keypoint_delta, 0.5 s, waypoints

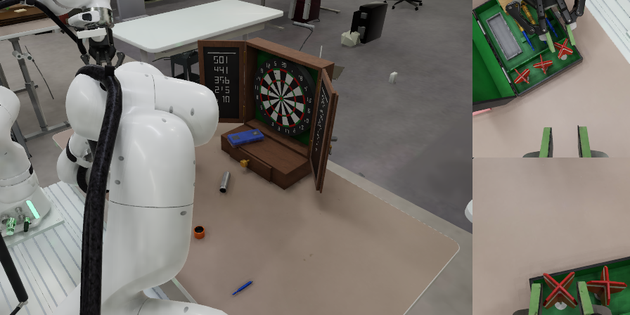R -385 654 974, -37 61 70, 88 0 47, 28. L -417 495 1119, 9 87 -49, -98 0 -19, 25. Camera 720, 0 58 82, 100 0 0

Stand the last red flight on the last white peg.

R501511500523497514475497489 L500500500504500501496500499
